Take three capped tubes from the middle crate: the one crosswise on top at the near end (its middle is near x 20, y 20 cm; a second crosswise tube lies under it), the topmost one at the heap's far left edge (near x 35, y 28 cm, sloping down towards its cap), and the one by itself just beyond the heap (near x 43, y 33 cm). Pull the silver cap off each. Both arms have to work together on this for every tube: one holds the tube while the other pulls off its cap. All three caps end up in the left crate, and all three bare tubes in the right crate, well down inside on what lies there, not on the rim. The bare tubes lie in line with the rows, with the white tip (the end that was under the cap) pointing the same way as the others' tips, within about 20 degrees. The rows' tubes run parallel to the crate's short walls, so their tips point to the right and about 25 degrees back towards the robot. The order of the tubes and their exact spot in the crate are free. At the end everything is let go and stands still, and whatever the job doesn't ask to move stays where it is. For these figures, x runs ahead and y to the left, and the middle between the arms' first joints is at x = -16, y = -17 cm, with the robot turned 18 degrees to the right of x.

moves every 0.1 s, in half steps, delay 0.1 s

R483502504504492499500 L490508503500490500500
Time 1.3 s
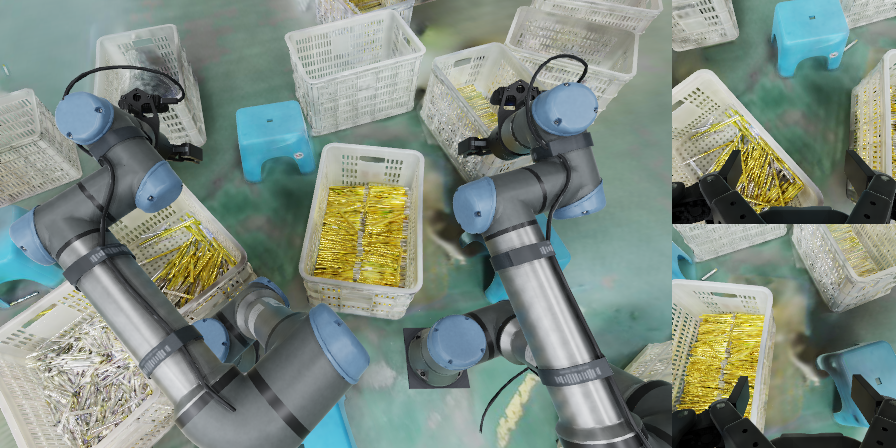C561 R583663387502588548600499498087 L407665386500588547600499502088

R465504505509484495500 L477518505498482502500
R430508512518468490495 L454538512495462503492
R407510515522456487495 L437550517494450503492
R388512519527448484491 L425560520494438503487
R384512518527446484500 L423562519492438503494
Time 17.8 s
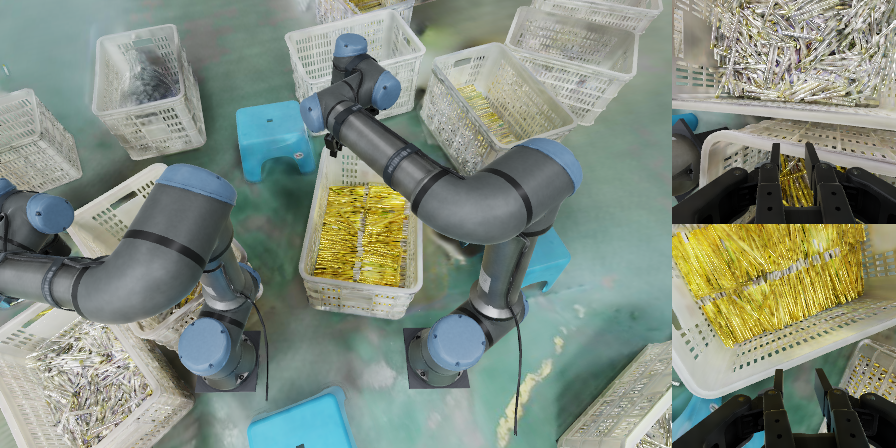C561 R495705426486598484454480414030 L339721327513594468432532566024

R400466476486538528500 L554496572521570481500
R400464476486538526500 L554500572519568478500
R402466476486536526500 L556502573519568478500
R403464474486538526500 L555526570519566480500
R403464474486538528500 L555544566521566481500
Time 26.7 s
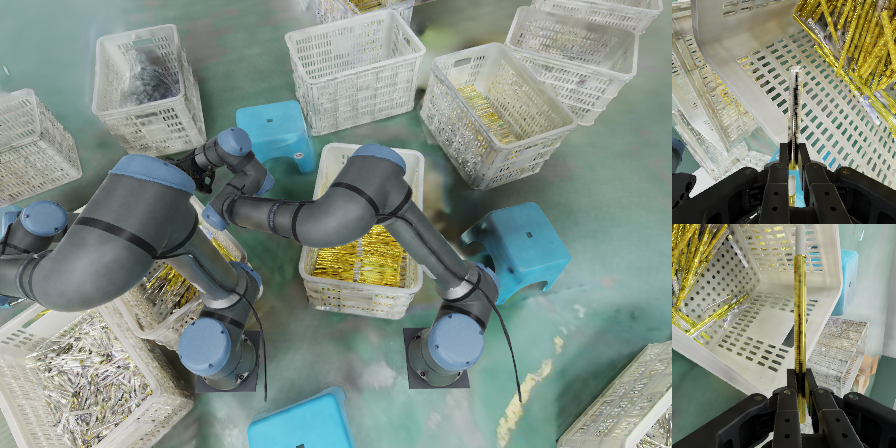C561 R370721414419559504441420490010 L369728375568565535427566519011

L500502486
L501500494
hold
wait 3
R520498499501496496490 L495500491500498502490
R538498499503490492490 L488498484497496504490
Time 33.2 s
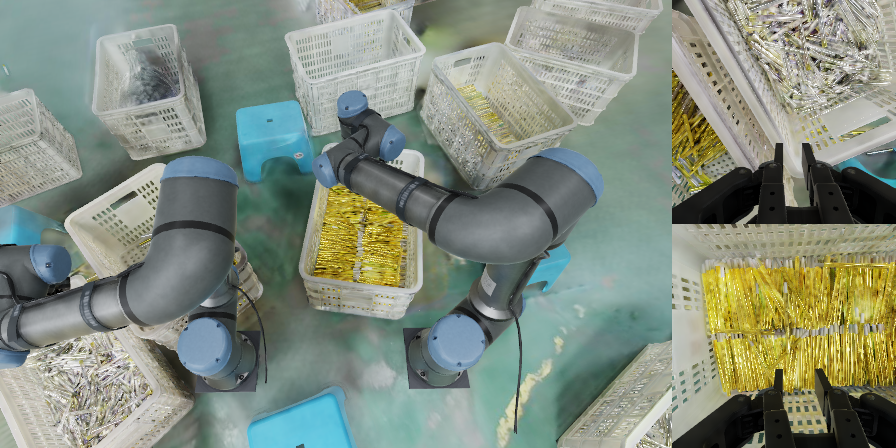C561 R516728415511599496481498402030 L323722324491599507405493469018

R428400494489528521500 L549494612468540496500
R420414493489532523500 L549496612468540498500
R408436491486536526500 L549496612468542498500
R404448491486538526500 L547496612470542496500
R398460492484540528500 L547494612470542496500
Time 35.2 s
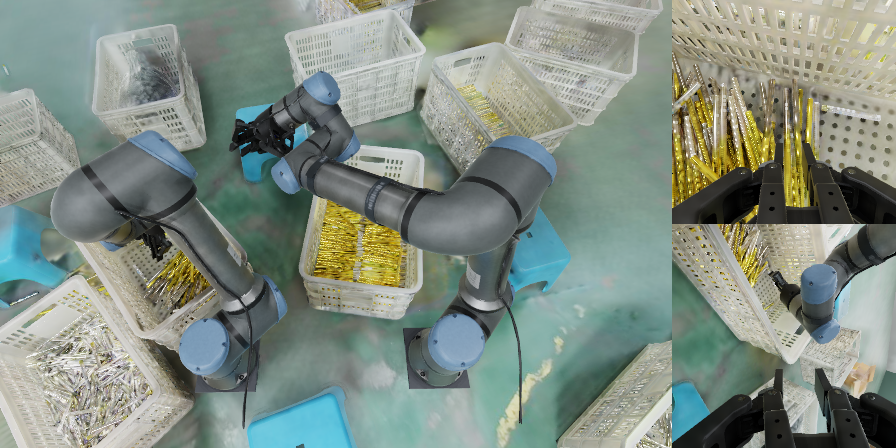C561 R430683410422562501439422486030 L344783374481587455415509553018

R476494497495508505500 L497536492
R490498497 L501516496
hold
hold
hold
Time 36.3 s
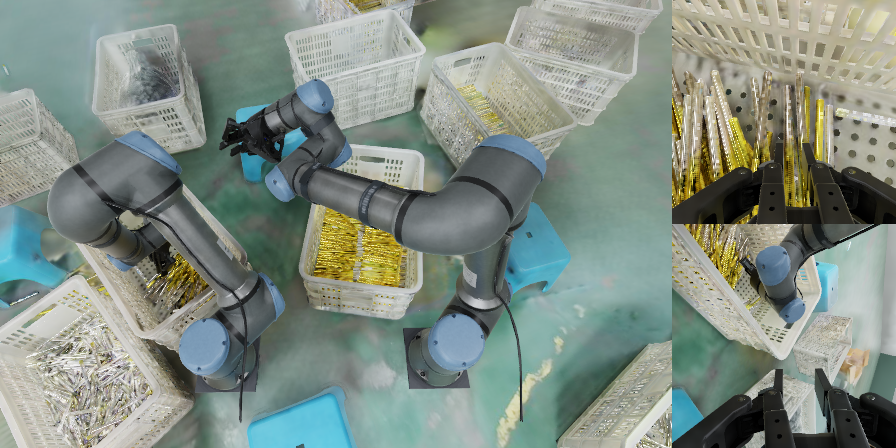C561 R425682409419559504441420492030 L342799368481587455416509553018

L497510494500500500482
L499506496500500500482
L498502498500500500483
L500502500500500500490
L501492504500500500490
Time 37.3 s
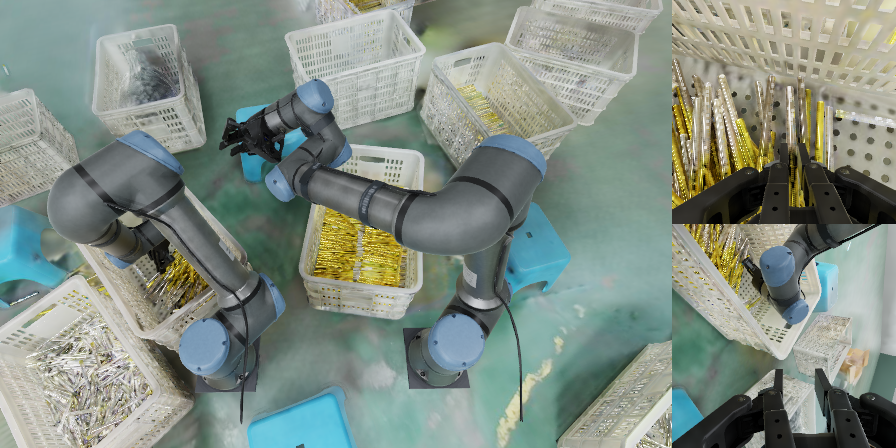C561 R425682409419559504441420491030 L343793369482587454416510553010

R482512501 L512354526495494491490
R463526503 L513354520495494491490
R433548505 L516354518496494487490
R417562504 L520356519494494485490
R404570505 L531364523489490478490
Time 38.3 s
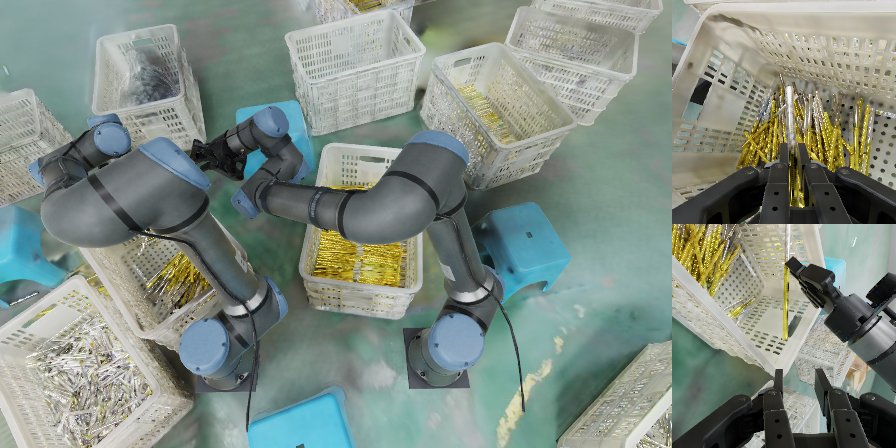C561 R394704411419559504441420491030 L360731380522575438419550531010

R423558505 L557454524483482465490
R439548504 L542468516488488474490
R469526502 L519486509493494489490
R486512500 L507494505
hold
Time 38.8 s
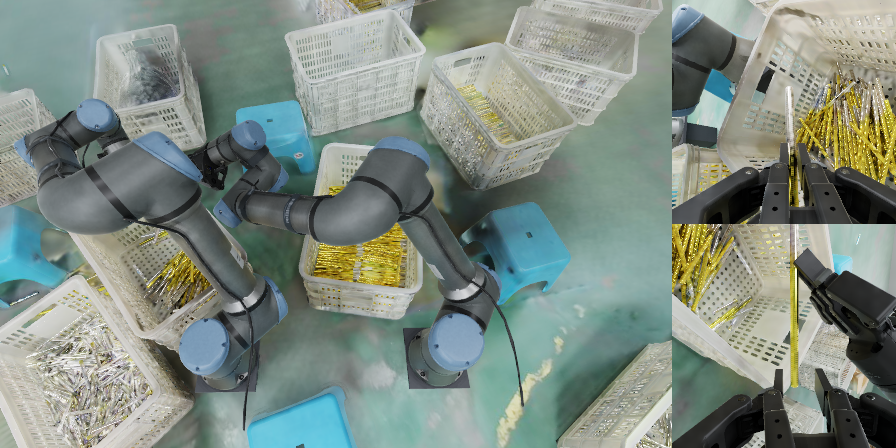C561 R382713411419559504441420491030 L369724383541563434427566518010

hold
hold
R486512502
R471524502
R453538501
R445544500
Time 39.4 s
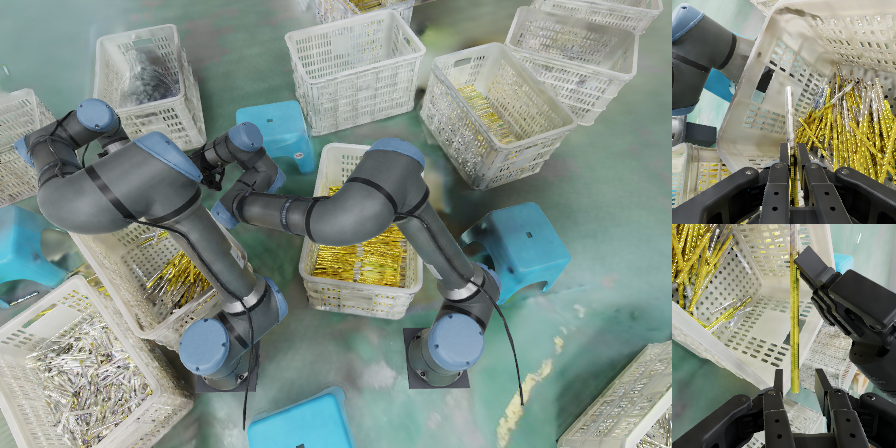C561 R378715411419559504441420491030 L369724384541564434427566518010

R453536501
R467526501
R484512502498500500470
R492510501498500500470
R498504500500500500472
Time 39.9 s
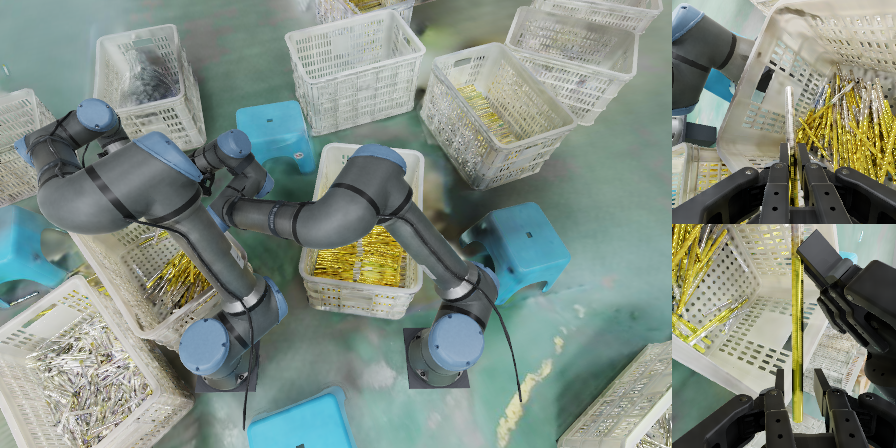C561 R370721412419559504441420492020 L369724384541564434427566518010

R500504500500500500488
R502502502500500500490 L501502494
R502502502500500500490 L500502488
R501502504500500500490 L498504471
R501500508 L495504461
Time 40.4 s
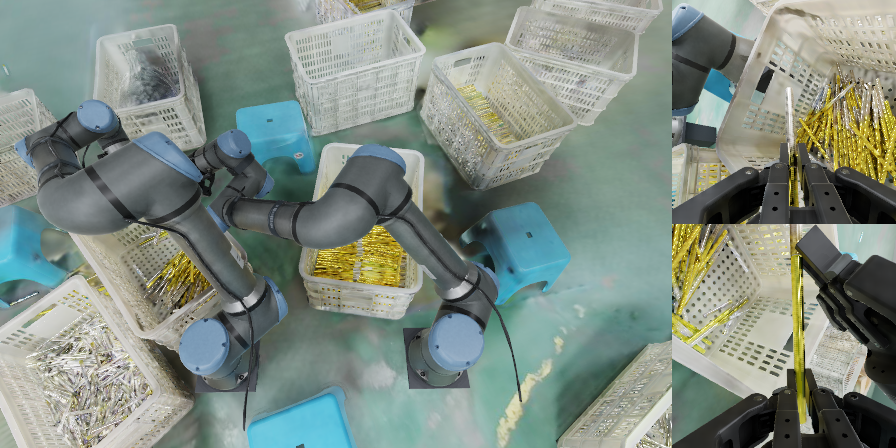C561 R370721412419559504441420492010 L369725382541563434427566518010

R500500512 L495506451
R502500514 L495506449
R502500512 L496506457
R503502508 L498504469
R501502504 L498500486
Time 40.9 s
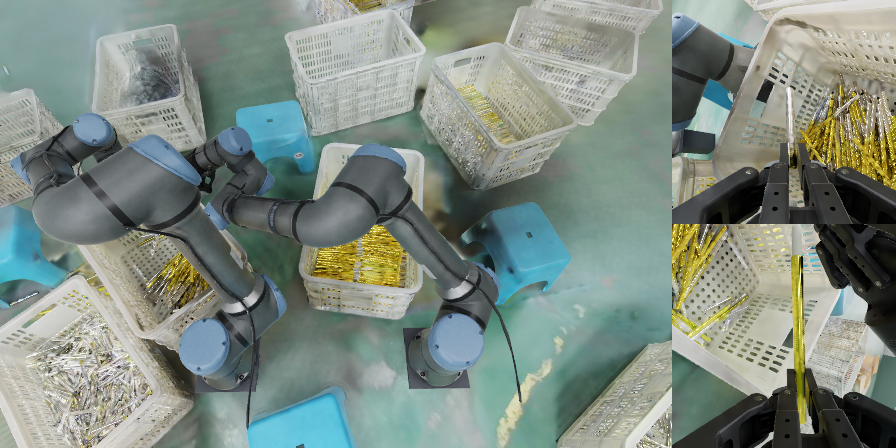C561 R371721414419559504441419492010 L368726373541563434427566518010

L499498494
hold
hold
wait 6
R519502497503494496490 L496500487
R537500493503490494490 L489498476499496504490
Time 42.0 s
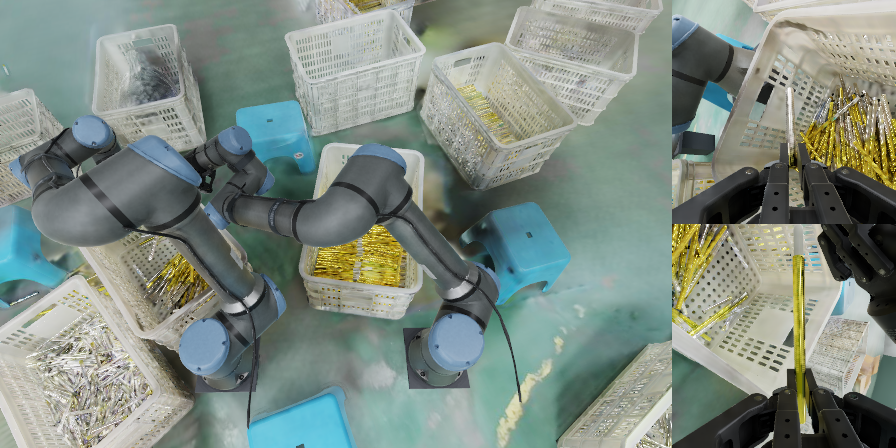C561 R371721414419559503441420491010 L368726371541564434427566518010

R577496487508480487490 L478498455497490510490
R602492482511472481490 L470496441494486513490
R624492479515466478487 L461496420492484515490
R628490478515464478490 L458494411492482517490
R632490478515464478490 L457494405491482519490
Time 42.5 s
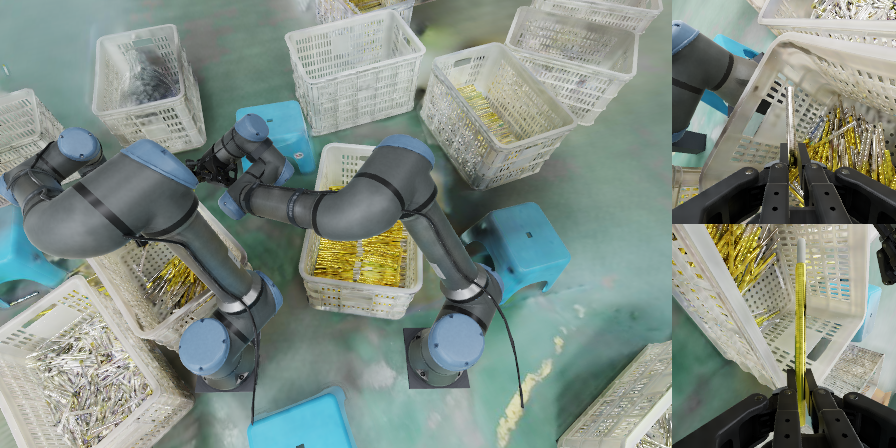C561 R394722410430571492434431471009 L361725356541565436419559507010

R630490478513464478490 L457494407491482519490
R630490478513464478490 L457494407490480517490
R631490476513464478490 L457494407490480517490
R632490478515464478490 L457494405491480519490
R632490478515466478490 L457494405491482519490
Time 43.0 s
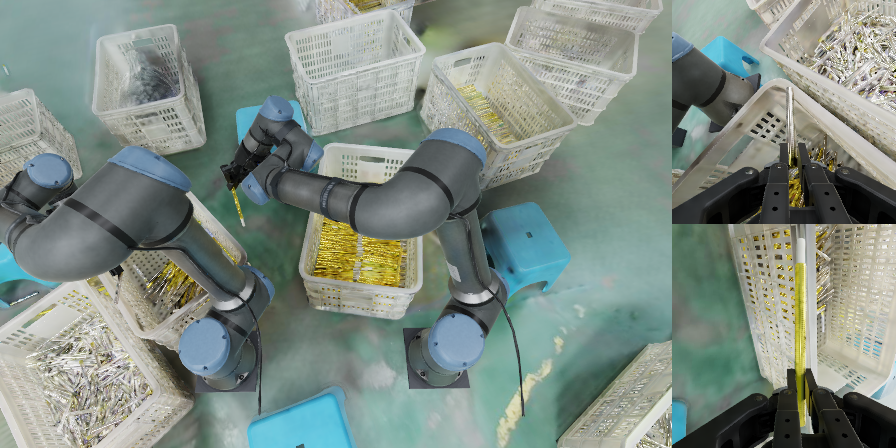C561 R425721405448584482435448445009 L351723334542566437412546490010

R632492480515464478490 L457494405491480519490
R630492478515464478490 L457496407490480517490
R630492478515464478490 L457496407491480519490
R630492478516466476490 L457494407492482517490
R632492480516464476490 L457494405491482519490
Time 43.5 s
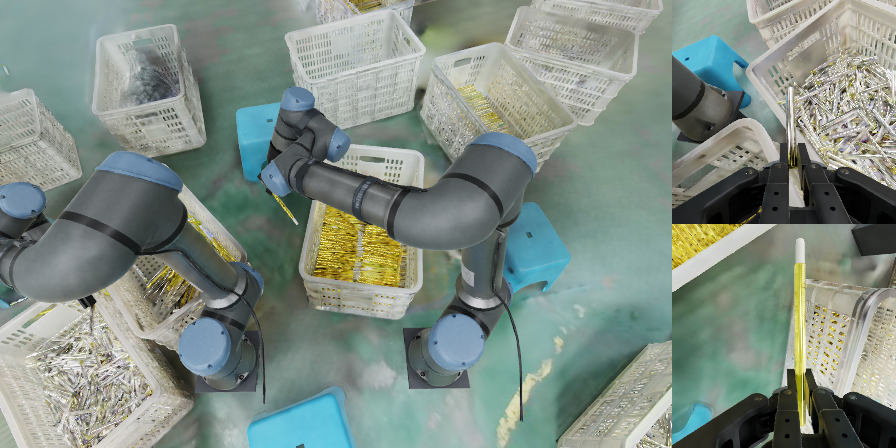C561 R455720400470594481446467422009 L340722313541568439409532473010

R632492480515464478490 L457494405490480517490
R632492480513464478490 L457498407489480519490
R632492480513466478490 L457500407492480517490
R632500480514464476490 L457514407491482519490
R632508480515464478490 L457522407492482517490
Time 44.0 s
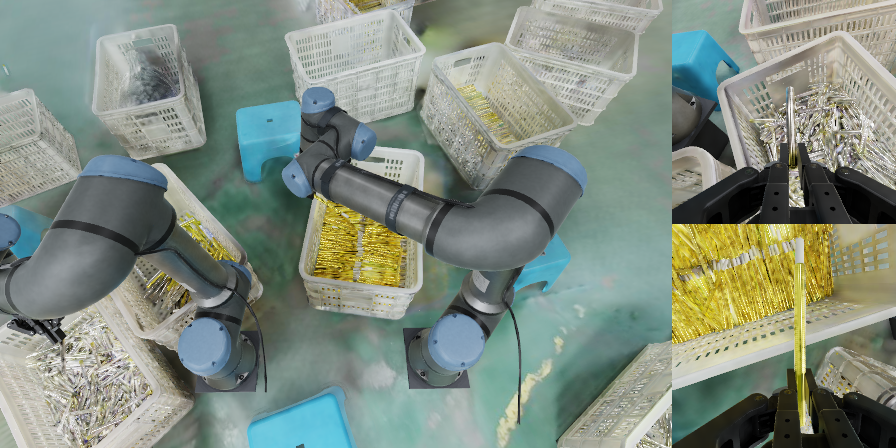C561 R483719396491599485464483408009 L331721293541569440410517459010

R624534481515466478490 L461544416492482517490
R618554482513468480490 L463558420492482515490
R597588485510474483490 L471580433492486511490
R581608487510478487490 L474592444495490509490
R554630491507486491490 L483606461497492506490
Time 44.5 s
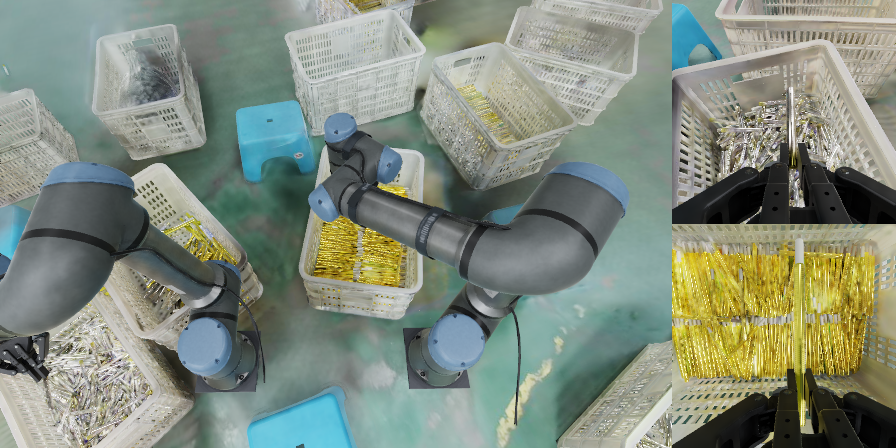C561 R509731392510599496487497401009 L322733275540570441415503447010

R535640495505490493490 L488610472497494506490
R512648498 L494614485
R506650499 L497616492
R500650498 L500610498
R500650498 L502604500
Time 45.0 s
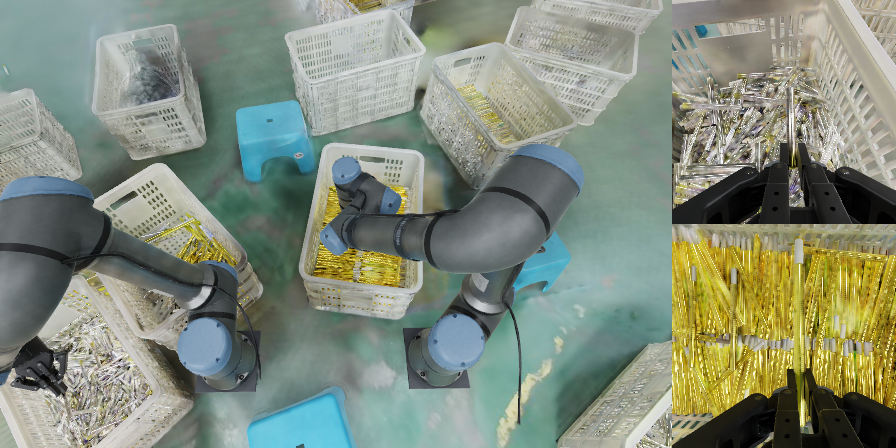C561 R515764392514599499493500400009 L320758270539571441417499444010

R500626498 L502580500
R500604500 L502562500
R500566500 L502538500
R500546500 L504530501
R500518500500500500520 L504516501500500500520
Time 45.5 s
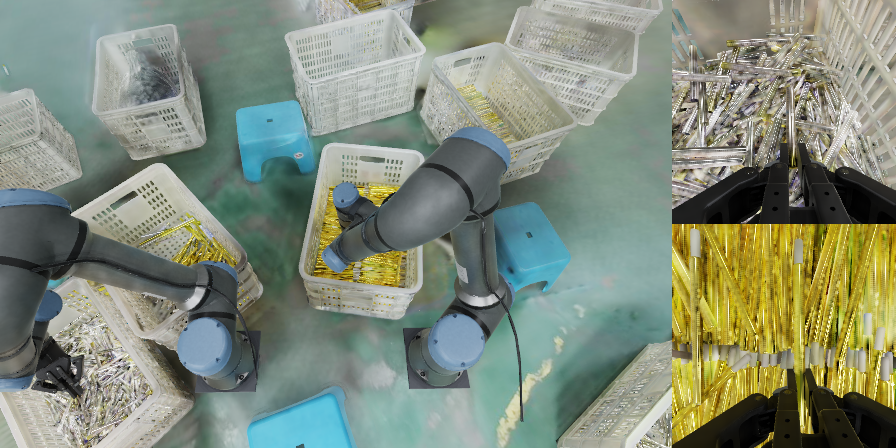C561 R515789392514599499493500400009 L320773269539571441417500444010

R500508498500500500520 L502508500500500498520
R500500500500500500520 L502504500500500498520
R500498500500500502510 L500502500500500498510
hold
hold
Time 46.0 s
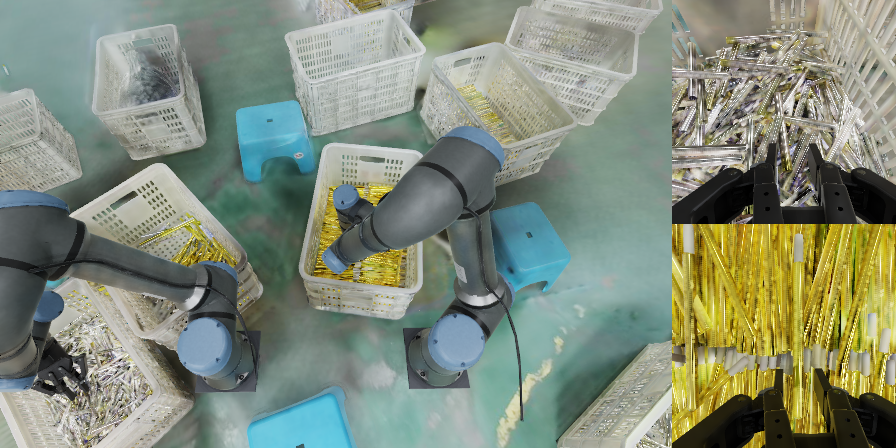C561 R515791391514599499493500400029 L320774269540570441417500444030

hold
hold
hold
hold
hold
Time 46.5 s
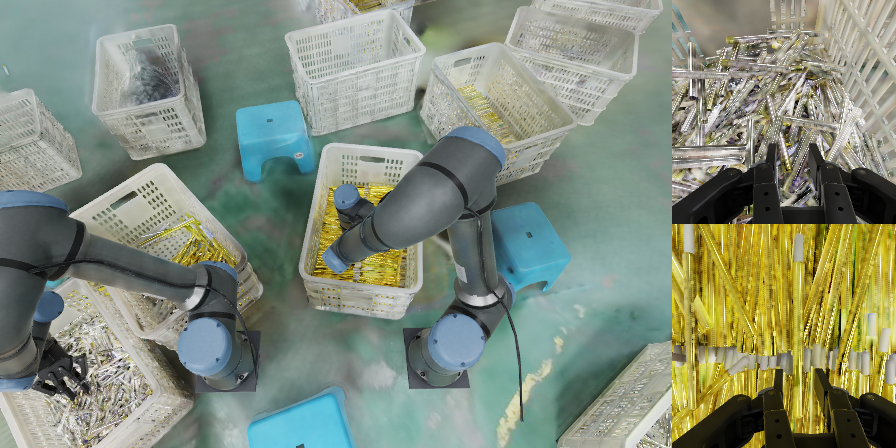C561 R515790391514599499493500400030 L320774269540570441417500444030

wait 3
R500482500 L500488500
R500462500 L500474500
R500416500 L500440500
R498386500 L500416500
R498358502500500500517 L500390500500500502511
R498354500500500500517 L500382500500500502511
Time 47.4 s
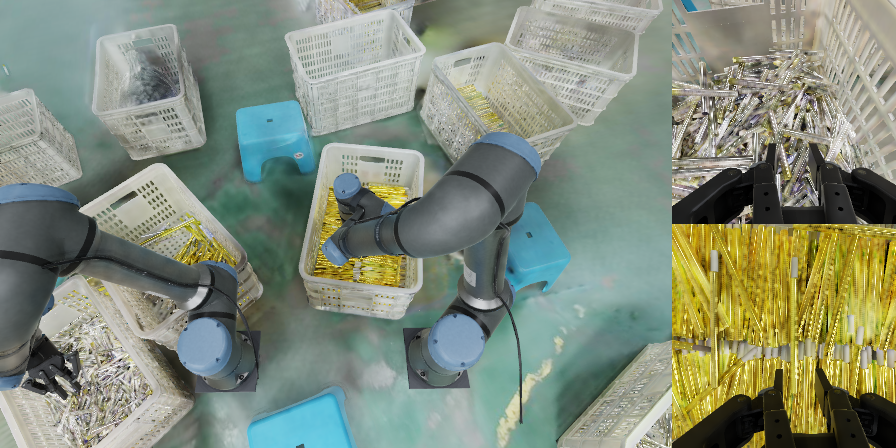C561 R516774391514599499493500400031 L320763269540570441417501444031

R498348502500500500533 L498374500500500502531
R500348500500500500520 L498376500500500500522
R500354500500500500532 L500384500500500500537
R500360500500500500519 L500392500500500500525
R498392502500500500522 L500420500500500502523
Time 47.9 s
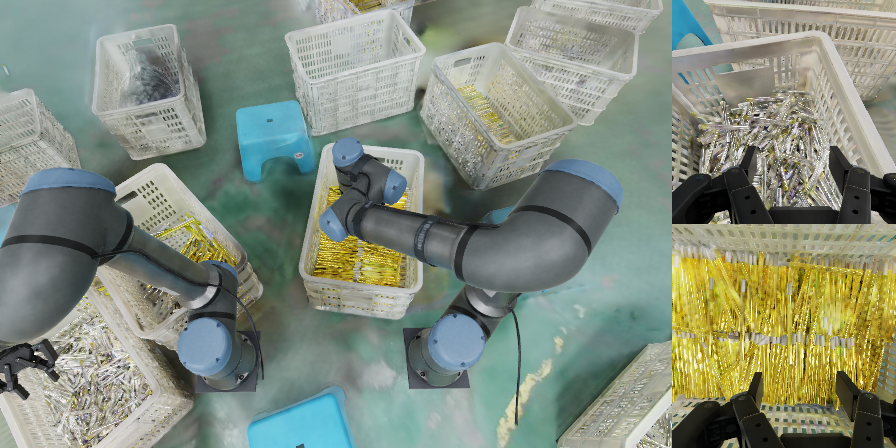C561 R516737391514599499493500400078 L320734269540570441417501444077

R498420502500500500509 L500442500500500502510
R500464500500500500506 L502474500500500500507
R500484500 L500486500
hold
hold
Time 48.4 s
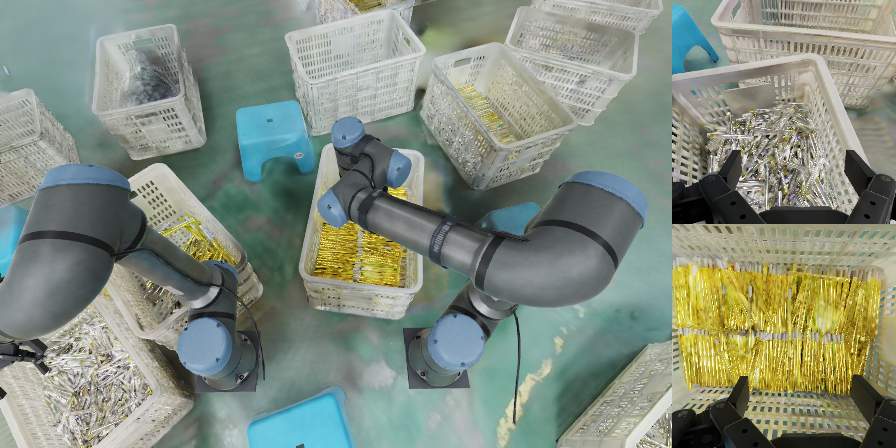C561 R515727391514599499493500400087 L320727269540570441417500444088

hold
hold
hold
hold
hold
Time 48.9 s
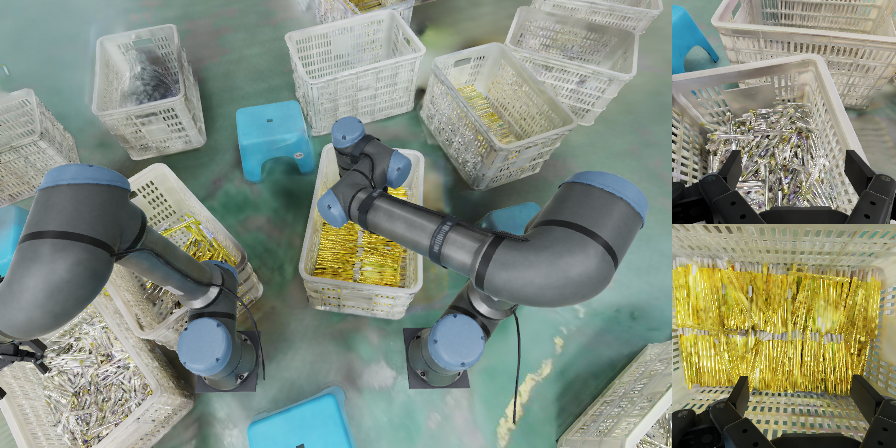C561 R515727391514599499493500400087 L320727270540570441417500444088

hold
hold
hold
hold
hold
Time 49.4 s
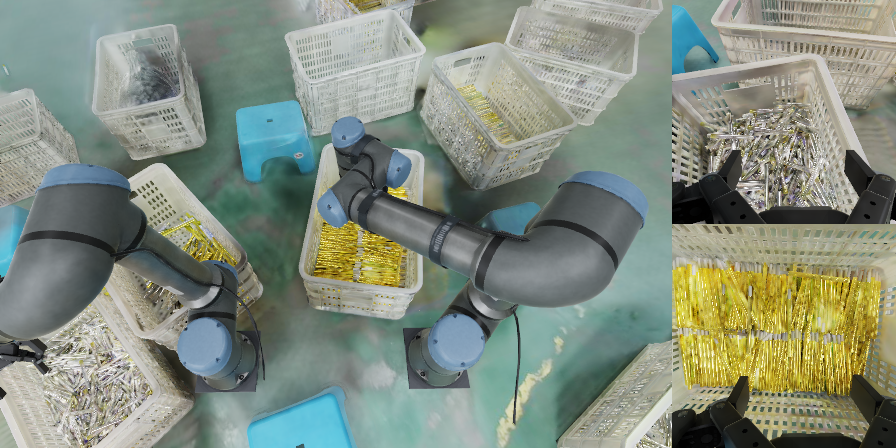C561 R515727391514599499493500400087 L320727270540570441417500444088

hold
hold
hold
hold
hold
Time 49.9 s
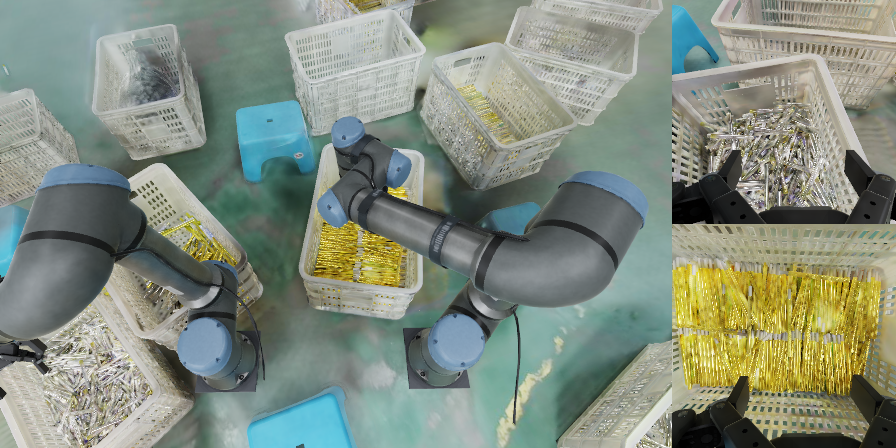C561 R515727391514599499493500400087 L320727270540570441417500444088

done
